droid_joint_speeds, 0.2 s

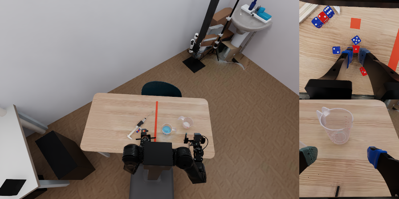R joints -26 35 12 79 29 14 15, 238 -304 101, 87 3 -49, 3 -100 1, 95. L joints 8 -5 24 86 -12 30 39, 219 88 17, 45 6 -89, 14 -99 0, 13. Camera -121 39 1347, 47 2 -88, 5 -100 0

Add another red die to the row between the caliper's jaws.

[0.00, 0.00, 0.00, 0.00, 0.00, 0.00, 0.00, 0.00, 0.07, -0.10, 0.03, 0.44, 0.13, 0.09, 0.36, 0.92]
